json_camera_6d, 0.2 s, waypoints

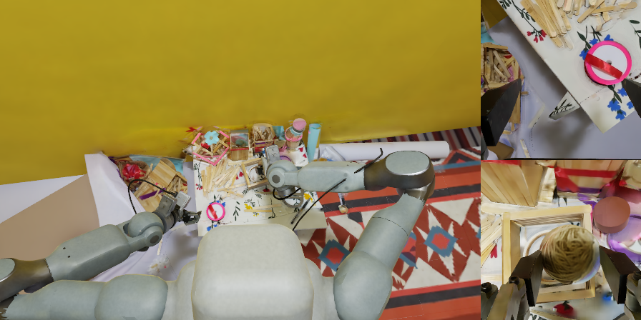R 98 23 1293, -11 -8 99, 97 -24 9, 50. L -181 169 1193, 29 -9 95, 86 47 -21, 88. Camera 1287, -2 -40 -92
{"right": {"position": [0.098, 0.023, 1.293], "rotation": [-0.233, -0.968, -0.099, 0.967, -0.241, 0.086], "gripper": 0.050}, "left": {"position": [-0.181, 0.169, 1.193], "rotation": [0.425, -0.880, -0.214, 0.858, 0.466, -0.214], "gripper": 0.088}}

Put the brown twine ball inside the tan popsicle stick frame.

{"right": {"position": [0.076, 0.030, 1.304], "rotation": [-0.245, -0.965, -0.092, 0.963, -0.254, 0.091], "gripper": 0.009}, "left": {"position": [-0.181, 0.169, 1.193], "rotation": [0.424, -0.880, -0.214, 0.858, 0.466, -0.214], "gripper": 0.089}}
